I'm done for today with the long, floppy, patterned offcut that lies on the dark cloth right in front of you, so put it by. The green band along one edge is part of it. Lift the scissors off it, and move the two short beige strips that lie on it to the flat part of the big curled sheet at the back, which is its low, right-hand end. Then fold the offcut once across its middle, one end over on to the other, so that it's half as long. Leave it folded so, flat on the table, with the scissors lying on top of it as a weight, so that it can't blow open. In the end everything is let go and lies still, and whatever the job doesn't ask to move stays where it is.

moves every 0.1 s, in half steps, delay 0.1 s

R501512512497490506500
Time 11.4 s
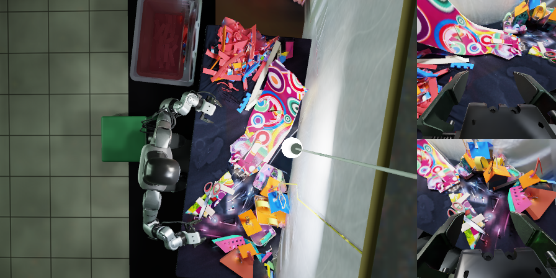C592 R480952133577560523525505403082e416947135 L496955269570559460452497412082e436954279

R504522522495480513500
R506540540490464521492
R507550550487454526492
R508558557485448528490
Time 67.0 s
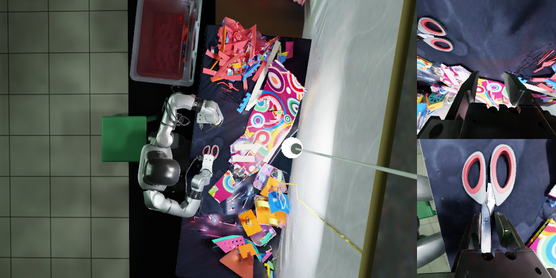C592 R483996208506594533598502479022e462945158 L499970263520598493509505599044e455912283

R502500502500500500478
R502488500
R500478500
R498446502
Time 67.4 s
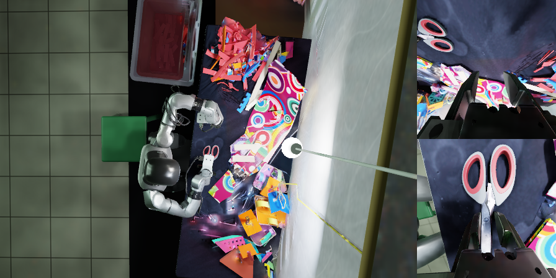C592 R483995208506594533598501478022e463944158 L499970263520598493509505599044e455912283

R498424500
R498442500
R496474498
R498496498
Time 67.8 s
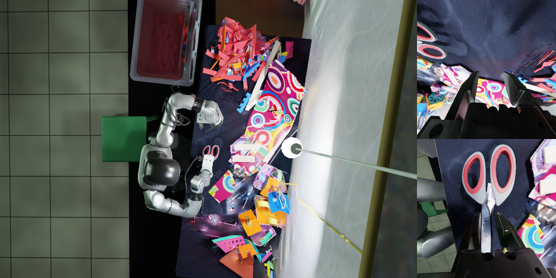C592 R483986208506594533598501478022e465941158 L499970263520598493509505599044e455912283

hold
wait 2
R508498485500506500490
R519496470500512500490
R536496446502524500490
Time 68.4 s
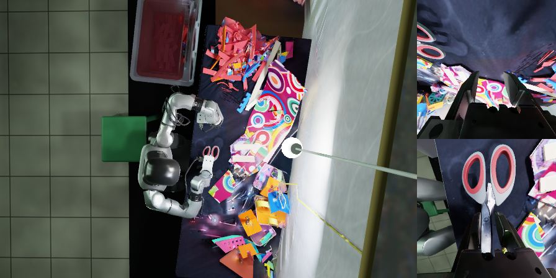C592 R485985205507594533597501475022e464940156 L499970263520598493509505599044e455912283

R547496433502530500490
R561496413502540500490
R566494406502544500490
R567498408502544500490
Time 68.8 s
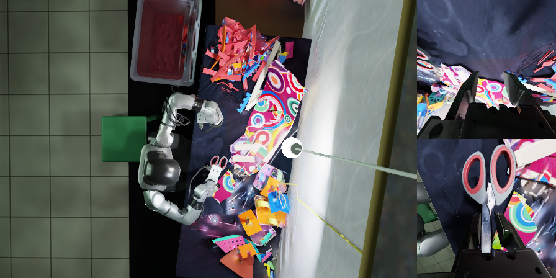C592 R494985191513594531589502455022e462938150 L499970263520598493509505599044e455912283

R563500415500540498490
R551514430500532498490
R540526441500524498490
R526534463500514498490
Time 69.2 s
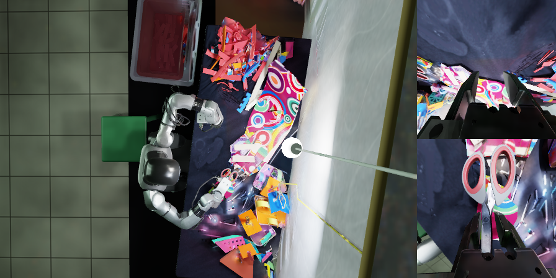C592 R502987180519594529578503438022e460937146 L499970263520598493509505599044e455912283

R519536474498510496490
R510530483496506498490
R509524487e500502502
R507514489
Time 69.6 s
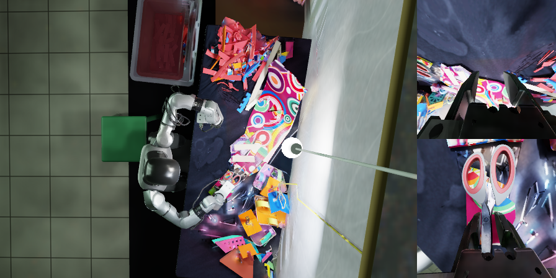C592 R504992177521594527576502435022e459938146 L499970263520598493509505599044e455912283

R503506494
R502500496
R502500496
R503500494
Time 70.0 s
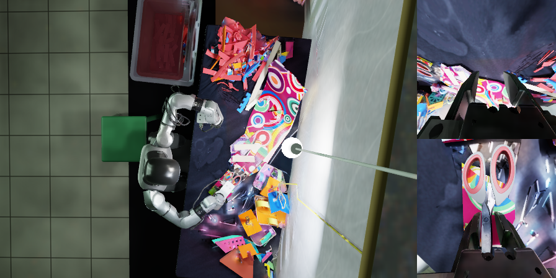C592 R505993177521594527576502435022e460938146 L499970263520598493509505599044e455912283

R501500494
R502500496
hold
hold
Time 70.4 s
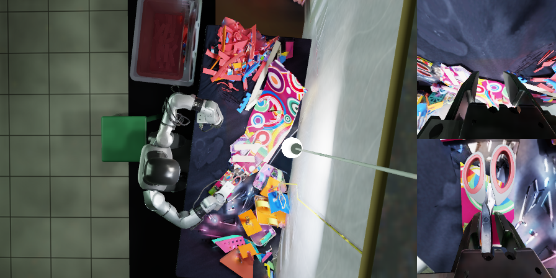C592 R505993176521594526576501435022e460938146 L499970263520598493509505599044e455912283

hold
R502500500500500500518
R500500500500500500518
R500500500500500500515
hold
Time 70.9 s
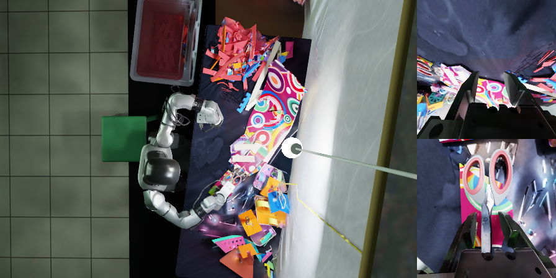C592 R505993176522594526576501434039e460938146 L499970263520598493509505599044e455912283

hold
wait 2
R498478500
R498458500
R492420485504502498500
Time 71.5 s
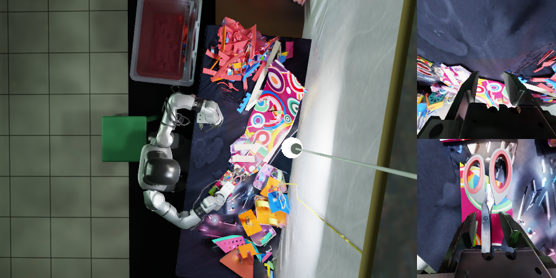C592 R505990175522594525575500434039e459936144 L499970263520598493509505599044e455912283

R487398469506504497500
R471408435511508493500
R459432416515508490500
R455448400517510488500
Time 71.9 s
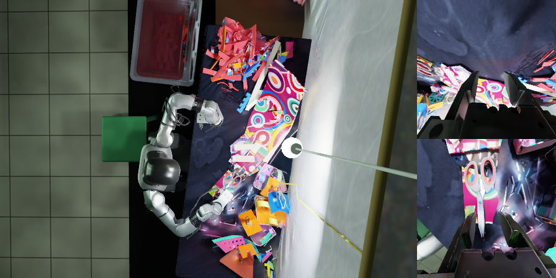C592 R500976162526593526571501429039e452928136 L499970263520598493509505599044e455912283

R462446408518506484500
R469450413516506482500
R475450418516506482500
R487456439514504482500
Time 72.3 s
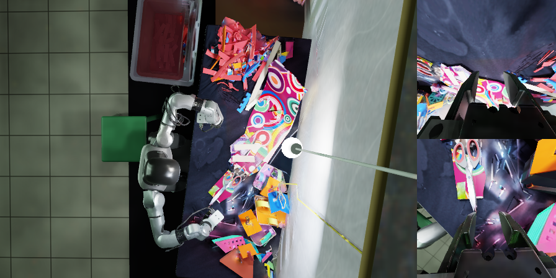C592 R491970144532589531566502425039e435920127 L499970263520598493509505599044e455912283

R492462449510504485500
R501474474507502489500
R507482487503502494500e492502499
R508490497
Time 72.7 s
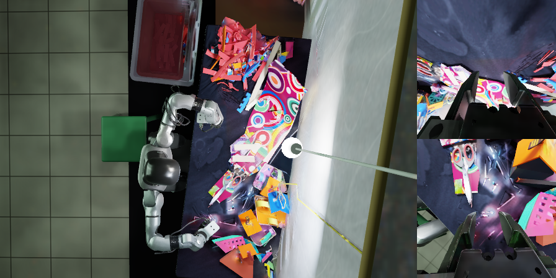C592 R490965138538585536566502425039e429916126 L499970263520598493509505599044e455912283

R503496492
R501496490
R501498492
R501498494
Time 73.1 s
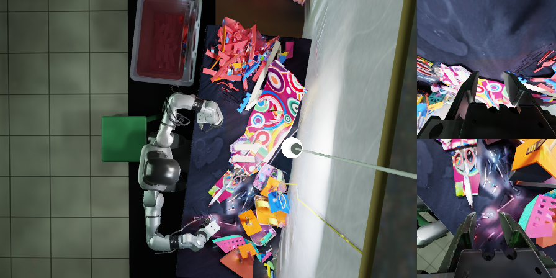C592 R490965138538585535565502424039e429917126 L499970263520598493509505599044e455912283

R499500494
hold
hold
hold
